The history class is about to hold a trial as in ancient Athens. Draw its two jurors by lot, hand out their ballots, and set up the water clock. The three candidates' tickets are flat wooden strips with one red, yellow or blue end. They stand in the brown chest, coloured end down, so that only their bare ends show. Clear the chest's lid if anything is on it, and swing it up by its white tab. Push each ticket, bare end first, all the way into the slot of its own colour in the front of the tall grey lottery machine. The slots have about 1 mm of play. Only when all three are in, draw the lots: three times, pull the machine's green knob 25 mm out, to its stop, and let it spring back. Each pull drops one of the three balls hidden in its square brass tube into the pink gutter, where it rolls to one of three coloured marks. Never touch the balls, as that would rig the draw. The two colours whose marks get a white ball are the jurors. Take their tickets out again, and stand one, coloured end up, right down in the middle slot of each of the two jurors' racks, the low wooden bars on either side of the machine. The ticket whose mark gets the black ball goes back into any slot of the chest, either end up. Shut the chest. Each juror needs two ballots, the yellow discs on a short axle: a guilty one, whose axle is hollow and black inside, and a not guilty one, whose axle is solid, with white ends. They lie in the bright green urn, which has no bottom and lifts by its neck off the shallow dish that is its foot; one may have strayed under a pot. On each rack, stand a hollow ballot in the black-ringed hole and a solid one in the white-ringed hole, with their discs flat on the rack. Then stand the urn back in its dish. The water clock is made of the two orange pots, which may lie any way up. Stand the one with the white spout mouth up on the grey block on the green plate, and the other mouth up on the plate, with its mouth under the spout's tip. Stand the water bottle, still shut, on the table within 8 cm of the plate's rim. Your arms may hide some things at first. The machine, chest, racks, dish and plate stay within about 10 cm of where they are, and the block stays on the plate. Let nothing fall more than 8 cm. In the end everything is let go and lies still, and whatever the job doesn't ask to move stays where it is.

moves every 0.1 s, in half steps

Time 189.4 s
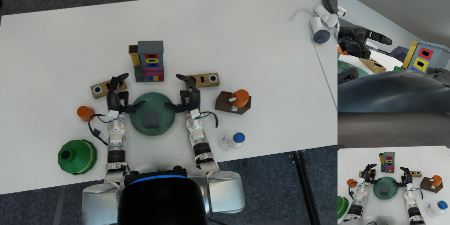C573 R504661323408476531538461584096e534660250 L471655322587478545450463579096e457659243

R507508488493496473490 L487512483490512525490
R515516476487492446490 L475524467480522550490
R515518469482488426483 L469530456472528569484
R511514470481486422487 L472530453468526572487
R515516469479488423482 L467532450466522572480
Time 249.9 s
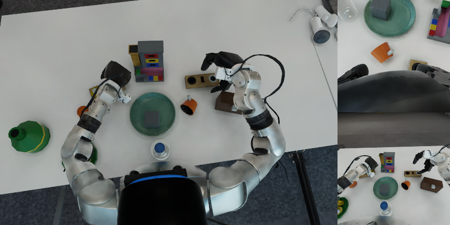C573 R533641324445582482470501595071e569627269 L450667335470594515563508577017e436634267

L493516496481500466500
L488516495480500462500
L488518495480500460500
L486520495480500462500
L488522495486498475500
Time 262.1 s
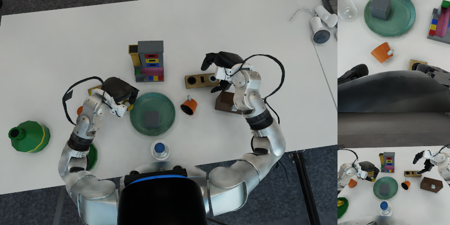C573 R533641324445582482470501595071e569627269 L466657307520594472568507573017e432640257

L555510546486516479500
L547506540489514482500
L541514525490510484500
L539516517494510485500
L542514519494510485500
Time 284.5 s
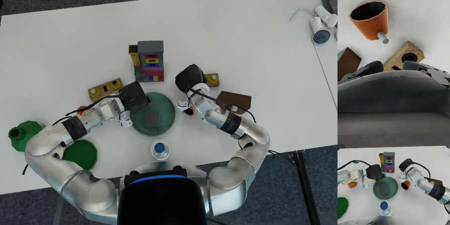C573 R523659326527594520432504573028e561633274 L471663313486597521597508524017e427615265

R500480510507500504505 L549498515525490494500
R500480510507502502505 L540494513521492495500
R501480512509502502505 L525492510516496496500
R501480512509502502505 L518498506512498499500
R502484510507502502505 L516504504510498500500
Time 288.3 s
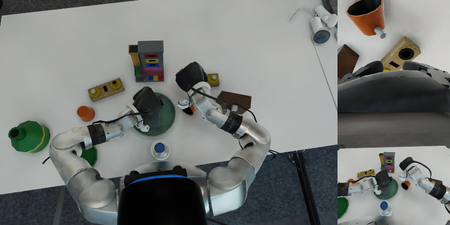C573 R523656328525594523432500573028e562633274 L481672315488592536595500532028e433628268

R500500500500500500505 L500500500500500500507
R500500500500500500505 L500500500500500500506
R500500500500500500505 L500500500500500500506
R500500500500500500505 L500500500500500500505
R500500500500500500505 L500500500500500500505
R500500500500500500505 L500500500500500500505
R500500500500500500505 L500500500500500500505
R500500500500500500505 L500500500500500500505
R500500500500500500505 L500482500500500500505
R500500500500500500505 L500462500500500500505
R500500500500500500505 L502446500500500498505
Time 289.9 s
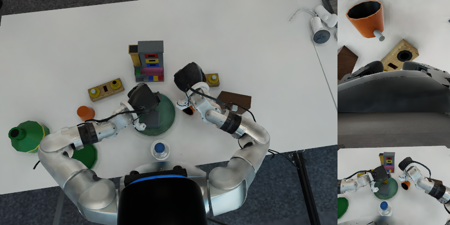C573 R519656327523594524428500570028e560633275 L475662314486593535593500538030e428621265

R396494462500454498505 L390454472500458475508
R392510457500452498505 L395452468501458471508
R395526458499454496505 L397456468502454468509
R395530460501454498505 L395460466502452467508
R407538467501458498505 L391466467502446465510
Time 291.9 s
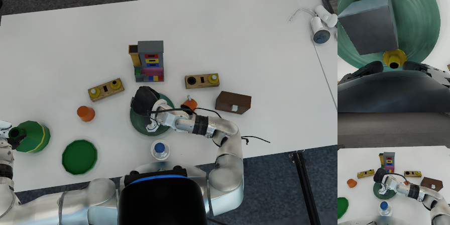C573 R482667313508594533402501521028e543640279 L376651283522588541416495554055e419601235

R500498500500500500505 L444516464501444477509
R500500502500500500505 L465500474500470492507
R500500500500500500505 L481492482500488502506
R500500500500500500505 L486494487500492502506
R500500500500500500505 L489494488500494502505
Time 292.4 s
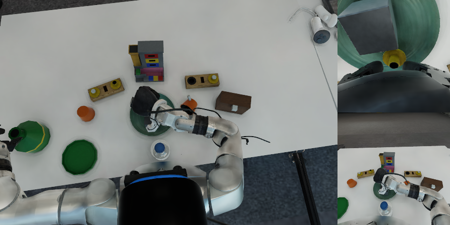C573 R482667313508594533402501521028e543640279 L371652280521587545408502539058e418604238

R500500500500500500505 L489494488500494502505
R500500500500500500505 L489496490500496502505
R500500500500500500505 L492498492500498502505
R500500500500500500505 L495500495499498502505
R500500500500500500505 L500502498498500500505
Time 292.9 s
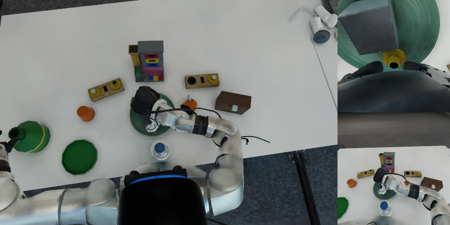C573 R482667313508594533402501521028e543640279 L370652279519587546407501538058e418604237

R500500502500500500505 L500502498498500500505
R500500502500500500505 L500500502500500500505
R500500500500500500505 L500500502500500500505
R501512506500500500505 L500500502500500500505
R502522510500500500505 L500500500500500500505
R503530514500500500505 L500500500500500500505
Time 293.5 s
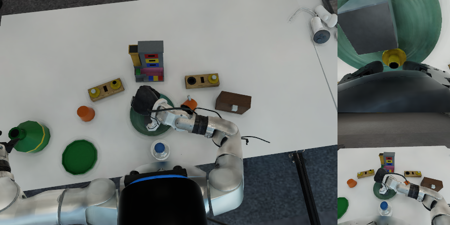C573 R482668314507594533402500522028e543641279 L370652279519587546407501537058e418604238

R501534512500500500505 L500500502500500500505
R502524508500500498505 L500500500500500500505
R503514503500500498505 L500500500500500500505
R502508500500498498505 L500500500500500500505
R500506498500500500505 L500500500500500500505
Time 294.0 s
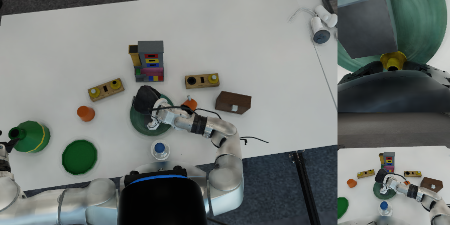C573 R482672316507594533402500521028e542642279 L370652279519587546407501537058e418604238

R500506498500500500477 L500500500500500500505
R501504498500500500477 L500500500500500500505
R502504500500500498485 L500500500500500500505
R500502498500500500495 L500500500500500500505
L500500500500500500505
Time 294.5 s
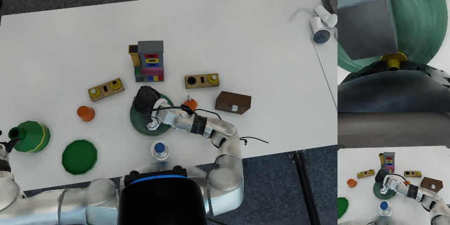C573 R482672315507594533402500521016e542642279 L370652279519587546407501537058e418604238

L500500500500500500505
R502486500500500498504 L500500500500500500505
R502472500 L500500500500500500505
R500458498 L500500500500500500505
R496450501 L500500500500500500505
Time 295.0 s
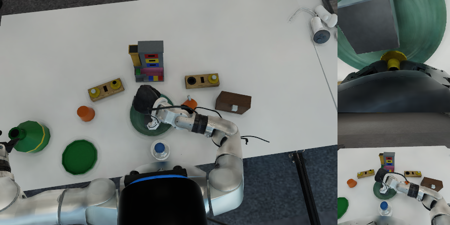C573 R483669315509594533402502522016e543640280 L370652279519587546407501537058e418604238

R496464501 L500500500500500500505
R498480500 L500500500500500500505
R498488500 L500500500500500500505
R499490502 L500500500500500500505
R499492502 L500500500500500500505
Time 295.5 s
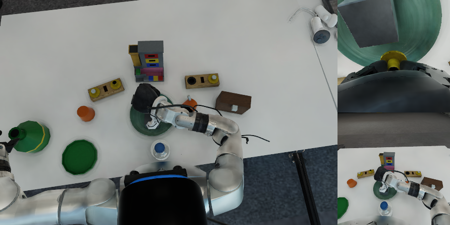C573 R483666315509594532402502521016e543639280 L370652279519587546407501537058e418604238

R499490502 L500500500500500500505
R499492502 L500500500500500500505
R499494502 L500500500500500500505
L500500500500500500505
L500500500500500500505
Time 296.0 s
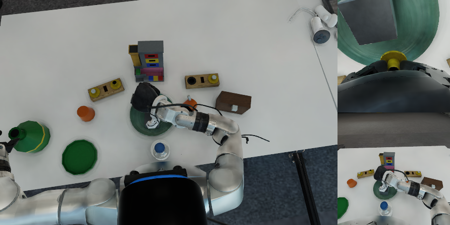C573 R482665315508594533402501521016e543639281 L370652279519587546407501537058e418604238

L500500500500502500505
L500500500500500500505
R536482520502522491500 L500500500500500500505
R574462541504544484500 L500500498500500500505
R598458556509560479500 L500500498500500500505
R606466560509564477500 L500500498500500500505
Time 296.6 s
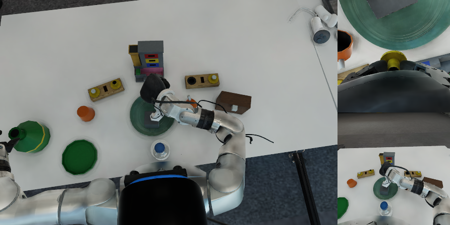C573 R495660322526592530411510545016e545636282 L370652279519587546407501537058e418604238

R608480562510566475500 L500500498500500500505
R613490567510570473500 L500500498500500500505
R613502565510568473500 L500500500500500500505
R612512563510568475500 L500500500500500500505
R586532549508550482500 L500500500500500500505
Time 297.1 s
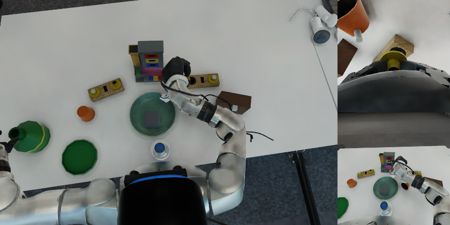C573 R518660335554583515446521581016e545634283 L370652279519587546407501537058e418604238

R562546536507536486500 L500500500500500500505
R533534519506518490500 L500500500500500500505
R518516508504508493500 L500500500500500500505
R509502504503502495500 L500500500500500500505
R505502503 L500500500500500500505
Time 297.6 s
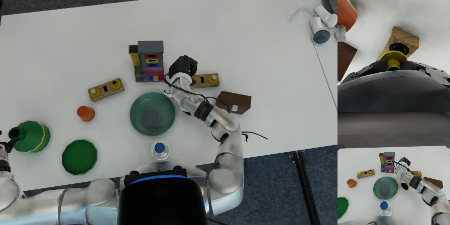C573 R523665338559580510457521588016e543636283 L370652279519587546407501537058e418604238

R504502501 L500500500500500500505
L500500500500500500505
L500500500500500500505
L500500500500500500505
L500500500500500500505
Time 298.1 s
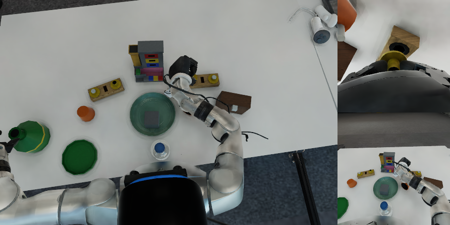C573 R524665338560579510457521588016e542636282 L370652279519587546407501537058e418604238

L500500500500500500505
R504506501501500498500 L500500500500500500505
R507512502503500495500 L500500500500500500505
R505510503 L500500500500500500505
R499510502 L500500500500500500505
R496512501 L500500500500500500505
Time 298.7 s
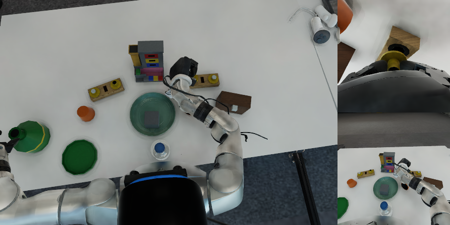C573 R524667339562578511457521588016e542637282 L370652279519587546407501537058e418604238

R496512499 L500500500500500500505
R494510501 L500500500500500500505
R490510500 L500500500500500500505
R488510501 L500500500500500500505
R485510499 L500500500500500500505
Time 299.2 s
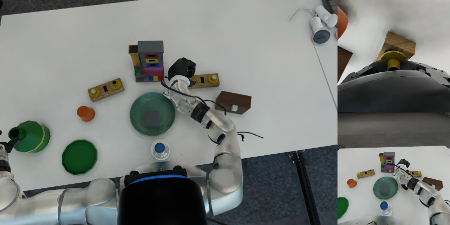C573 R523669339562578512457520588016e540638282 L370652279519587546407501537059e418604238

R496508499501500514500 L500500500500500500505
R504504499505500528500 L500500500500500500505
R503504497504498540500 L500500500500500500505
R505504497502498543500 L500500500500500500505
R505506497504498540500 L500500500500500500505
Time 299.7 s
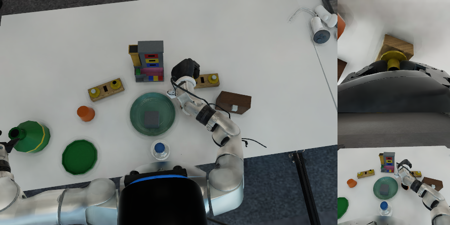C573 R524671339544588515454508588016e544640279 L370652279519587546407501537059e418604238

R505506497503498538500 L500500500500500500505
R503510497502500524500 L500500500500500500505
R500512498499500513500 L500500500500500500505
R500512498 L500500500500500500505
R500510498 L500500500500500500505
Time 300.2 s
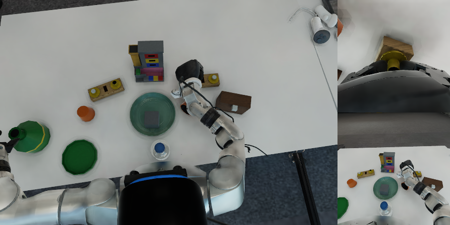C573 R525672339533593518453500588016e547642277 L370652279519587546407501537059e418604238

R499510496 L500500500500500500505
R499510494 L500500500500500500505
R499510494 L500500500500500500505
R499510494 L500500500500500500505
R499510494 L500500500500500500505
R499508494 L500500500500500500505
R499508494 L500500500500500500505
R499508494 L500500500500500500505e497516488
R499508494 L500500500500500500505e492542477
R499508494 L501488514504502501505e491566473
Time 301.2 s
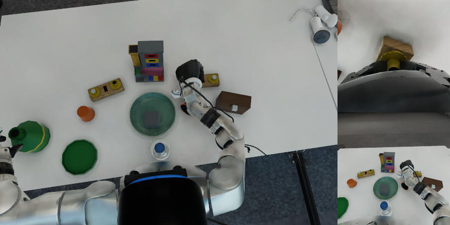C573 R525672340532593518454499589016e547642277 L370656275521589540407505536059e417607236

R499508494 L499466531516502504505e495576479
R499508494 L484450518515496511505e501576487
R499508494 L485478491504492507505e508582498
R499508494 L488506470494490501505e514590507
R499508494 L489514464493486498505e514572505
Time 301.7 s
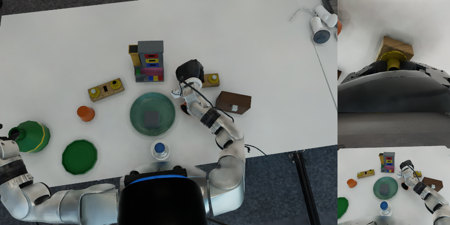C573 R525672340532593518454499589016e547642277 L370650283520586547409498542059e418622236

R499508494 L491514463495486497505
R499508496 L496518468494488493505
R499508494 L505524478496492491505
R499508494 L503518487497496495505
R499508494 L500508490496498501505
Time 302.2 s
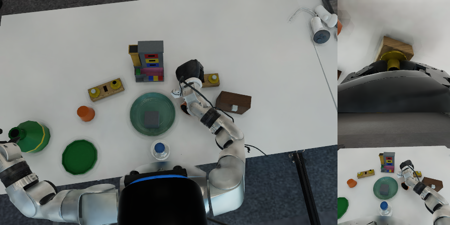C573 R525672340532593518454499589016e547642277 L370651280521585548407502538059e419627236

R499508494 L496504491495498503505
R499508494 L496502493495498503505
R499508494 L497502497497498503505
R499508494 L498500499499500502505
R499506494 L498500500500500500505
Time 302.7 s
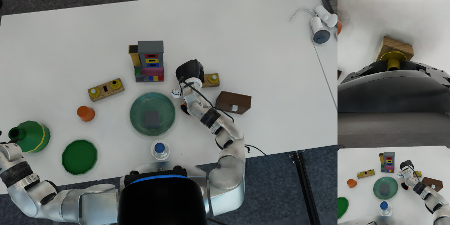C573 R525672340532593518454499589016e547642277 L370652279519587546407501537059e419627236

R499508494 L500500500500500500505
R499508494 L500502500500500500505
R499506494 L500502500500500500505
R499508494 L500502500500500500505
R499508494 L500500500500500500505
R499506496 L500500500500500500505
R499506496 L505510503500500500505
R499508494 L509522504500500500505
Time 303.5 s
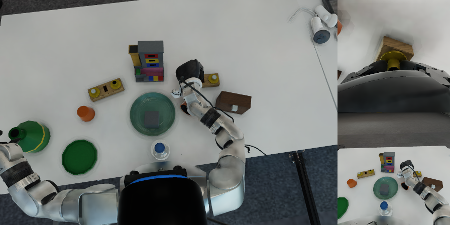C573 R525672340532593518454499589016e547642277 L370653279520586546407501537059e419628236

R499506496 L510528508499500502505
R499506496 L508528508499500502505
R499506496 L507526511499500502505
R499506496 L506524515500502500505
R499506496 L503514512498500500505
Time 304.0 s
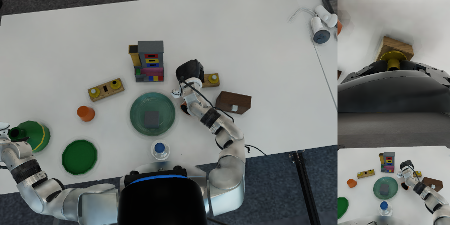C573 R525672340532593518454499589016e547642277 L372659282520586546407501537059e420632237

R499506496 L501506504498500500505
R499506496 L500502500498500500460
R499506496 L500500500500500500460
R499506496 L500500500500500500460
R499506496 L500500500500500500466
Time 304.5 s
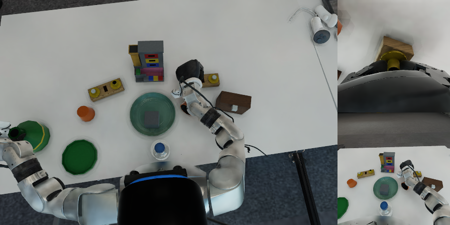C573 R525672340532593518454499589016e547642277 L372659282519587546407501537030e420632237

R499506496 L500500500500500500474
R499506496 L500500500500500500474
R499506496 L500500500500500500474
R499506496 L500486500
R499506496 L500470500
R499506496 L502458501
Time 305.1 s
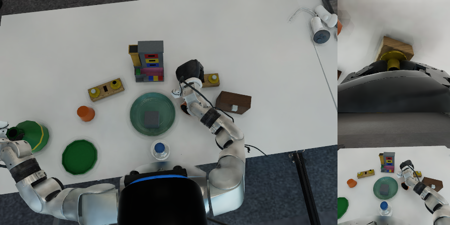C573 R525672340532593518454499589016e547642277 L372657282520587546407502537030e420631237

R499506496 L500454502
R499506496 L503470503
R499506496 L501484504
R499506496 L501492504
R499506496 L500494502
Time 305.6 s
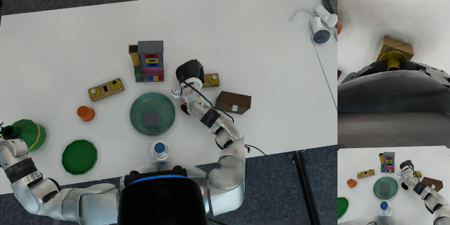C573 R525672340532593518454499589016e547642277 L372653282520587545407502537030e419628237

R499506496 L499494502
R499506496 L499492502
R499506496 L499494502
R499506496
R499506496
R499506496
R499506496
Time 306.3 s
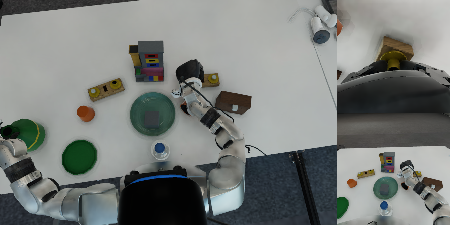C573 R525672340532593518454499589016e547642277 L372652282519587546407501537030e419628236

R499506496498500500521 L523498492497516505490
R499506496498500500521 L544498485496532507490
R496480493498498500515 L560492485496544509490
R493454489499498502511 L564486492500546510490
R498430484504490516510 L562486491500546510490
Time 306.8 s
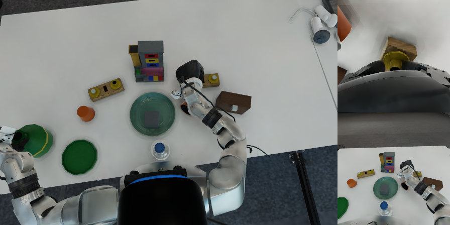C573 R525671337532594514453503588024e548641277 L380653278524590536417500556030e420629226

R504410484511482528508 L559486489500544508490
R502426491511484526507 L540486494503530505490
R498424490512480530506 L539488492501530506490
R503416487514478534506 L546492485500534506490
R506430492513484526505 L535496485499526504490
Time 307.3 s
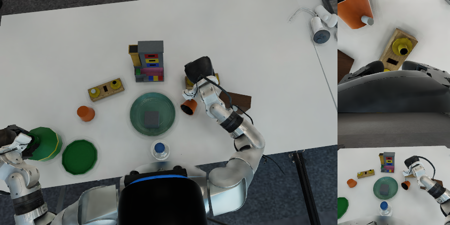C573 R528658333513597519444491582026e560637272 L391651275528592526436498577030e423630217

R500424490514482530505 L538492486501528506490
R507418488514478534505 L543492483500532508490
R508430490513484526505 L535496483499524504490
R504430491514484530505 L538490486500528506490
R510426489513484536505 L545494481498532507490
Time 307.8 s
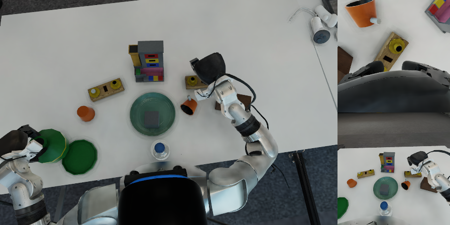C573 R530646330488596524437474574026e567634267 L401650272528594517458497591030e426629211

R521430486509484545506 L556494476496540507490
R520436489508486548506 L558492477498542509490
R525448492504492549505 L560492477498544509490
R527454493502494549505 L560492475496544509490
R528462495500496549505 L560494475496542507490
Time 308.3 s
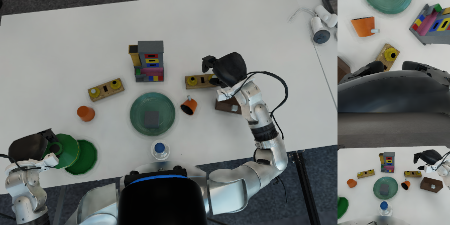C573 R534638326455587520444455569027e572633260 L413649268524597504491498600029e430628204

R530466497497498548505 L560494475496542507490
R530472497497500548505 L548506478497534505490
R530476497496500548505 L537520483497526503490
R530480497496500548505 L522532488500512500490
R530482497493500547505 L514540488
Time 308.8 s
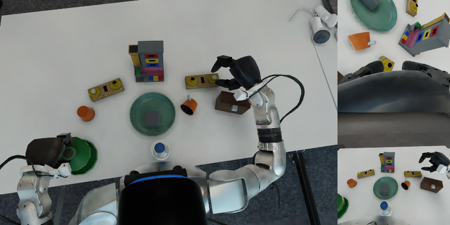C573 R539637325430570514459444572027e572635257 L422651265520598497513500599029e433628201

R522484499498500532505 L506528490
R522484499498502532506 L502514493
R526486496495502536506 L499506494
R522486497497504530505 L499504494
R520484497498504527505 L504504493
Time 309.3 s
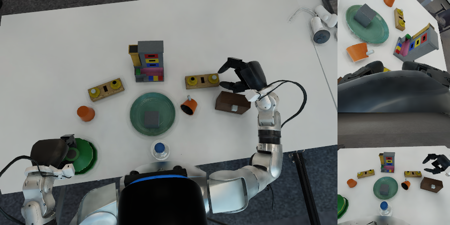C573 R543637323414549510475440576027e570638255 L423654264520598497514500599029e434629200

R518484498500504527505 L510504491
R520486497499506529505 L515502494
R521484495499508531505 L515502494
R519484493499508531505 L517502492
R519482495499508531505 L518504491
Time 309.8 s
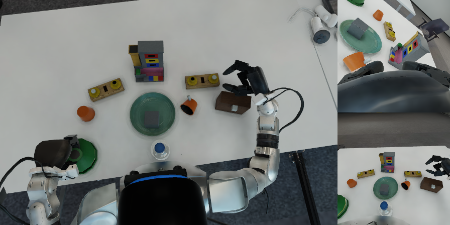C573 R546637321405530512491439579027e569641253 L426654264520598498513500599029e435630199

R514482499501506520505 L513504493
R511484501502504510505 L507504494
R507488502503504503505 L502504493
R507488502503502503505 L500504494
R505488503502502501505 L500504494
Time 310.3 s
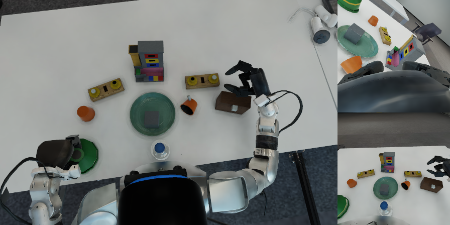C573 R547636321404525514496439579027e569642252 L427654264520598498514499599029e436630199

R505488503502502501505 L500504494
R502492501502502501505 L500502494
R502492501502502501505 L501502496
R500494500502500500505
R500498500502500500505
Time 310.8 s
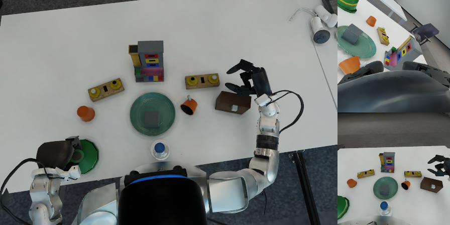C573 R548635321404523515497439579027e569642252 L427655263521598497512500599029e436630198

R500498500500500500505
R500498500500500500505
R507498494499506515505 L510500500
R514496488499512529505 L518500498
R517492484499518539505 L508504500498500490490
R515488484502520541505 L494508501495500481490
R513484485504522540505 L482512502495500470490
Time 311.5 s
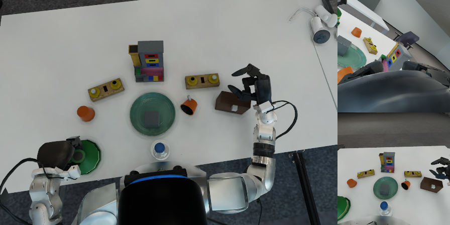C573 R551634319403501526520441578027e567646246 L428655263528596496512501599029e436630199

R512484483505524538505 L478512503495500464490
R510482481505528536506 L474514504497500462490
R507482480506530533506 L474514502497500462490
R505480480508532531505 L484508502498500476490
R503482481507532529505 L494502500499500488490
